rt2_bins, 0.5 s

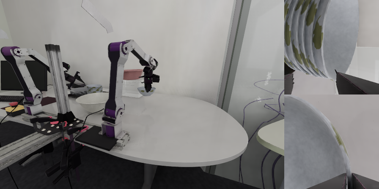R 415 -313 146, 44 18 -88, -81 -35 -47, 5. L 384 296 158, 78 -25 -57, 55 -16 82, 35. Camera -372 -583 348, 90 36 -27, 37 -93 0

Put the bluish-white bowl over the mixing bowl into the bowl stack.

0 126 166 137 129 127 200 255 128 74 149 135 145 77 153
